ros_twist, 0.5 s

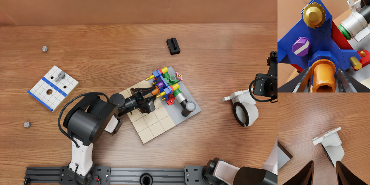R 285 -386 260, 38 -17 -91, -23 -97 9, 34. L 326 -33 100, 47 -88 -7, -69 -31 -65, 37. Camera 25 33 888, 36 0 -93, 0 -100 0

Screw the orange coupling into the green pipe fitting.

right_twist: {linear: {x: 0.000, y: 0.000, z: 0.000}, angular: {x: 0.00, y: 0.00, z: 0.00}}
right_gripper: {position: 0.034}
left_twist: {linear: {x: 0.000, y: 0.000, z: 0.000}, angular: {x: 0.00, y: -0.01, z: 0.00}}
left_gripper: {position: 0.026}
